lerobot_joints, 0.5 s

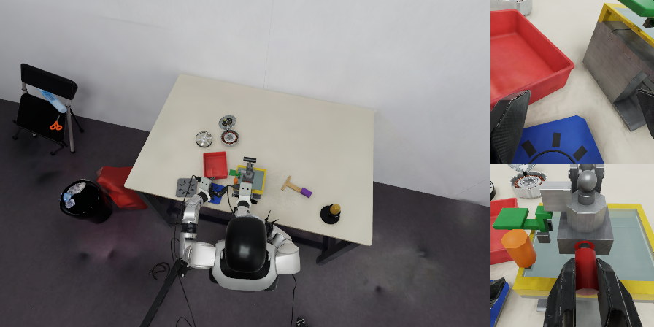R joints -33 -3 52 -10 48 25 -82, 333 12 103, 95 -8 -32, -8 -100 -1, 17. L joints -14 25 5 1 -23 33 -34, 361 137 59, 77 -56 -30, -52 -83 22, 82. Camera -149 8 1193, 48 1 -88, 6 -100 2
{"right_j1.pos": -32.7, "right_j2.pos": -3.2, "right_j3.pos": 51.8, "right_j4.pos": -10.0, "right_j5.pos": 48.0, "right_j6.pos": 25.4, "right_j7.pos": -81.6, "right_grip.pos": 20, "left_j1.pos": -13.6, "left_j2.pos": 24.5, "left_j3.pos": 4.8, "left_j4.pos": 0.8, "left_j5.pos": -23.2, "left_j6.pos": 33.3, "left_j7.pos": -34.0, "left_grip.pos": 100}

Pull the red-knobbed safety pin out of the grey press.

{"right_j1.pos": -20.1, "right_j2.pos": -26.0, "right_j3.pos": 48.9, "right_j4.pos": -40.6, "right_j5.pos": 53.3, "right_j6.pos": 34.3, "right_j7.pos": -67.6, "right_grip.pos": 0, "left_j1.pos": -13.6, "left_j2.pos": 24.5, "left_j3.pos": 4.8, "left_j4.pos": 0.8, "left_j5.pos": -23.2, "left_j6.pos": 33.3, "left_j7.pos": -34.0, "left_grip.pos": 100}
